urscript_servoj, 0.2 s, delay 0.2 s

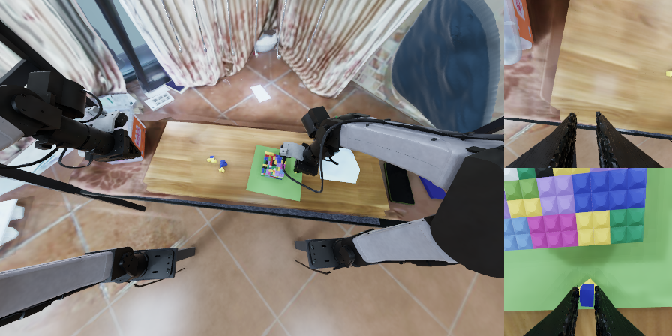R joints 14 98 58 -48 -9 -56, 279 -213 25, 1 16 -99, 94 -34 -4, 17. L joints 4 86 71 -63 8 -3, 305 311 135, 22 -13 -97, 9 -98 15, 20. Camera 60 -23 555, 40 -4 -92, -5 -100 2
servoj([0.2484, 1.7043, 1.0198, -0.8327, -0.1546, -0.9746]) # right
rq_move(210) # right
servoj([0.0728, 1.4987, 1.2411, -1.0978, 0.1389, -0.0550]) # left
rq_move(201) # left

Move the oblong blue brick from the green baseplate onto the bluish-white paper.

rq_move(242) # right
rq_move(200) # left
